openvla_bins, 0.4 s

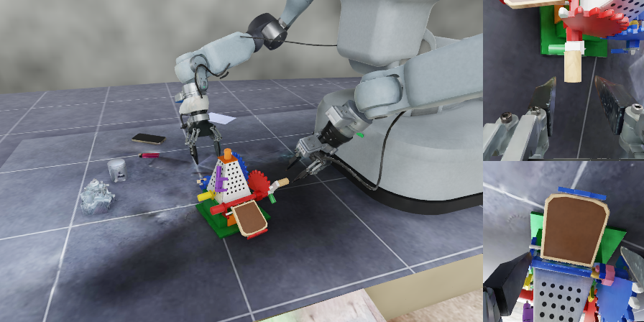R -107 -2 974, 19 98 6, 73 -19 66, 85. L 138 36 827, -54 61 58, -45 -79 41, 37. Camera 584, 0 -88 -48

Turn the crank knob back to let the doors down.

131 105 133 87 50 131 255 128 128 128 128 128 128 91
